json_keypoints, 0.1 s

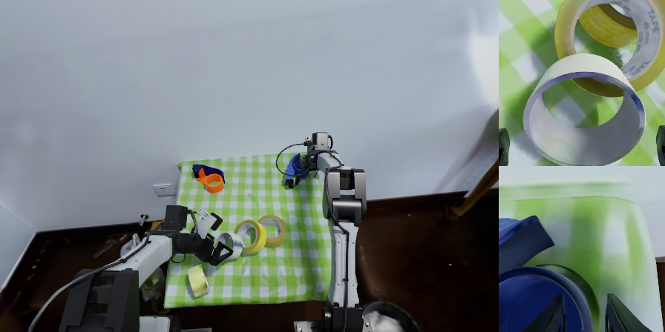R 620 -282 41, 64 0 -77, 0 -100 0, 28. L 256 91 75, 27 -65 -71, -67 -66 35, 98. Camera -121 -11 829, 69 -1 -72, -6 -100 -4
{"right": {"points": [543.3, -282.3, 133.0, 620.6, -258.4, 41.2, 620.3, -306.0, 41.0]}, "left": {"points": [223.9, 168.6, 160.2, 216.1, 52.1, 95.0, 295.5, 129.6, 54.2]}}

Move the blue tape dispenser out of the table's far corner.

{"right": {"points": [542.4, -280.6, 131.9, 619.6, -263.9, 40.1, 619.4, -297.2, 39.9]}, "left": {"points": [224.0, 168.6, 160.3, 216.2, 52.1, 95.1, 295.6, 129.6, 54.3]}}
